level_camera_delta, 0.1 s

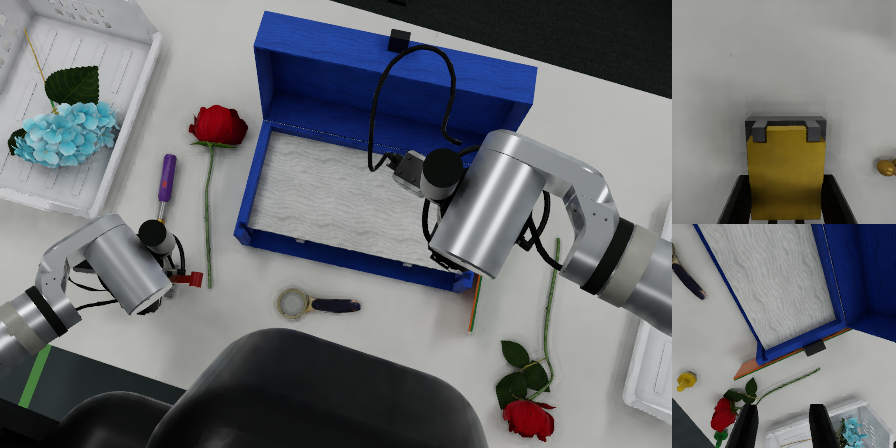R 168 794 154, 9 99 11, 55 -14 82, 38. L -302 1042 117, -14 99 2, 14 0 99, 48. Camera 1071, 0 98 19, 100 0 0

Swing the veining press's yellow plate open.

R500500500500500500499 L499497500499500493494
